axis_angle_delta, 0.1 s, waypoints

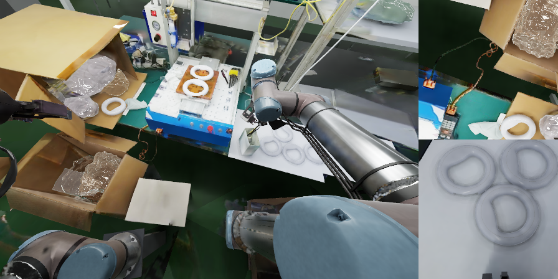R 459 -356 196, -3 -34 -94, -100 7 1, 9. L 368 358 424, 49 -2 -87, 1 100 -2, 88. Camera 73 -1 760, 48 -13 -87, -13 -99 8

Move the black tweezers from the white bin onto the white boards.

right position: 0.0 0.0 2.0; rotation: -0.34 -0.63 0.70 0.5; gripper: 0.0
